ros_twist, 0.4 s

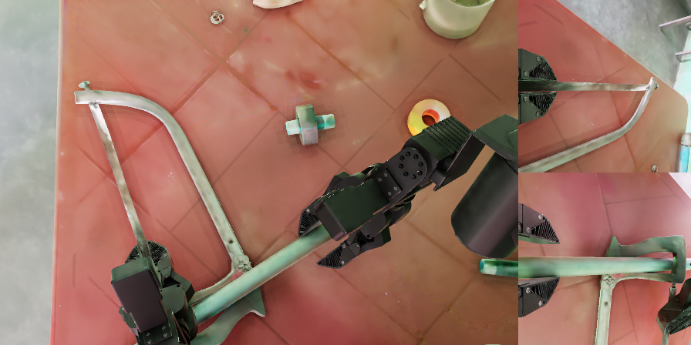R 286 -91 51, -4 53 -84, 100 8 0, 42. L 377 119 43, 74 -9 -67, -11 -99 0, 14. Camera 198 42 971, 22 -12 -97, -47 -88 0

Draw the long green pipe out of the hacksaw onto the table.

right_twist: {linear: {x: 0.003, y: -0.001, z: 0.003}, angular: {x: 0.00, y: -0.01, z: -0.01}}
right_gripper: {position: 0.000}
left_twist: {linear: {x: 0.000, y: 0.000, z: 0.000}, angular: {x: 0.00, y: 0.00, z: 0.00}}
left_gripper: {position: 0.000}
